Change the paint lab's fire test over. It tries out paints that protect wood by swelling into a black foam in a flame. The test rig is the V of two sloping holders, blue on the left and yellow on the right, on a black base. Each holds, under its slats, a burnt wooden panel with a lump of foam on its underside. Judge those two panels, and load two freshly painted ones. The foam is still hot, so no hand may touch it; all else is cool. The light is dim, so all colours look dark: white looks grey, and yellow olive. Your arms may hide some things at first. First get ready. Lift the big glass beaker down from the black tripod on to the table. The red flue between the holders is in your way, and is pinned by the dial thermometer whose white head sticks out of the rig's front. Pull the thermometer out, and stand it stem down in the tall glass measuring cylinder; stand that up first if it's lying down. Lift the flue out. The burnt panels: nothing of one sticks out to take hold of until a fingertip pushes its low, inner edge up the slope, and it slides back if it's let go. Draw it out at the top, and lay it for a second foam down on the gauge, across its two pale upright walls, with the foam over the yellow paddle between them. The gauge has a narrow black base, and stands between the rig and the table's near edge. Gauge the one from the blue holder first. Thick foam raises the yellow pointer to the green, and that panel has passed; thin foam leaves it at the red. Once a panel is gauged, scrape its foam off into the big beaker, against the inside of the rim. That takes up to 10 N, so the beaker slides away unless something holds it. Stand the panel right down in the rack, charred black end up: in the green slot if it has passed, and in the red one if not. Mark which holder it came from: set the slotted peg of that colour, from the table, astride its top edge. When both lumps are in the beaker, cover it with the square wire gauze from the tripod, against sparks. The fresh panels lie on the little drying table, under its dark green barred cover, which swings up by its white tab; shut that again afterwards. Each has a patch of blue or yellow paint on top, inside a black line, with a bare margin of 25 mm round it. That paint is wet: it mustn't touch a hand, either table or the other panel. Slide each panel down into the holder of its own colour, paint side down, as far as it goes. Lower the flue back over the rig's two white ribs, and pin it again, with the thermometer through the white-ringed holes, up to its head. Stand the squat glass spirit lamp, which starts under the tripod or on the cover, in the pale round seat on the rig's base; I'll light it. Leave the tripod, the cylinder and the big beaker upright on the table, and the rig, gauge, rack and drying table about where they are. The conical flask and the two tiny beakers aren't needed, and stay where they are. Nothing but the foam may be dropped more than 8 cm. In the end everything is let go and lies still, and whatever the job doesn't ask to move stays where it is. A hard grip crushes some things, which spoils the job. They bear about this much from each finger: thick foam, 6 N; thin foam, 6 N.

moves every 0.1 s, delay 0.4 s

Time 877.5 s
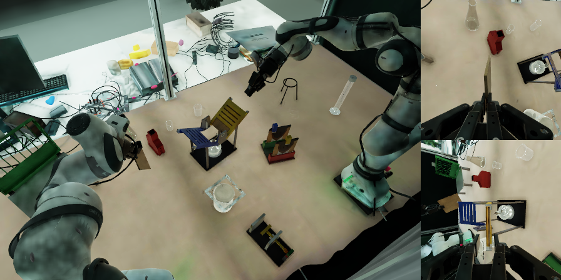C553 R544719479436557448544582537029e657627432 L429714389518593532590471533006e442621254

L530472516504497473495
L530471515504497473495
L529471515504497472495
L528471515504497472495
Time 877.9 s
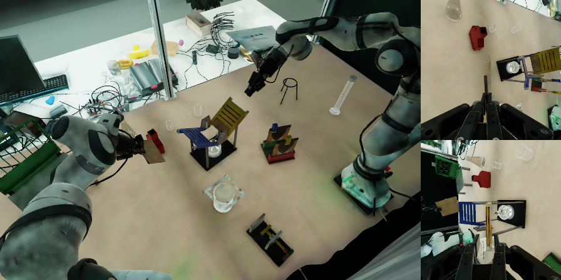C553 R544719479436557448544582537029e657627432 L438708392541584536577447535006e438621254

L528471515504497472495
L519477513503498480495
L511485510502500488495
L504491508501501494495
